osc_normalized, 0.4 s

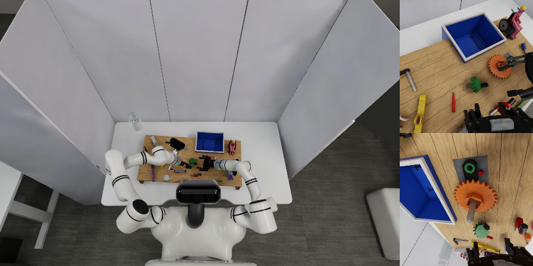R 371 -21 173, 32 68 -66, -95 23 -23, 57. L 356 65 183, 19 -36 -91, -55 -81 21, 42. Camera -162 13 1510, 48 -2 -87, -1 -100 2

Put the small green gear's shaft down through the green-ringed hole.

[0.049, 0.078, -0.092, -0.031, -0.085, 0.011, -0.91, 0.000, 0.001, 0.003, 0.005, -0.002, -0.004, -0.39]
